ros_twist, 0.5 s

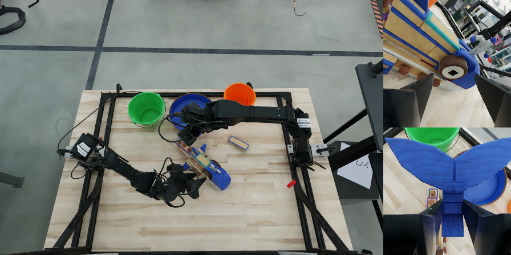R 95 7 216, 35 36 -86, 72 -70 0, 26. L -84 -10 94, 38 -85 -36, -50 -51 70, 59. Camera -297 9 1021, 43 1 -90, -1 -100 -2

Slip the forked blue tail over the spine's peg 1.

right_twist: {linear: {x: 0.016, y: 0.086, z: -0.091}, angular: {x: 0.00, y: 0.00, z: 0.00}}
right_gripper: {position: 0.012}
left_twist: {linear: {x: 0.000, y: 0.000, z: 0.000}, angular: {x: 0.00, y: 0.00, z: 0.00}}
left_gripper: {position: 0.058}
